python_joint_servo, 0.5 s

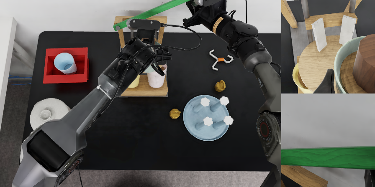R joints 3 125 -95 -83 -26 74, 609 -169 294, 81 47 -35, 50 -87 -1, 0. L joints -40 130 -123 12 59 -36, 460 -37 250, 46 -16 -87, -18 -98 9, 71. Camera 149 -6 859, 28 -1 -96, -2 -100 0
right.servo_j([0.046, 2.178, -1.666, -1.457, -0.462, 1.287])
right.gripper.move(0.000)
left.servo_j([-0.700, 2.273, -2.152, 0.209, 1.033, -0.627])
left.gripper.move(0.071)

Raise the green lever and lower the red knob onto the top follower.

right.servo_j([0.054, 2.170, -1.673, -1.449, -0.440, 1.279])
left.servo_j([-0.681, 2.326, -2.238, 0.255, 1.063, -0.668])
left.gripper.move(0.059)
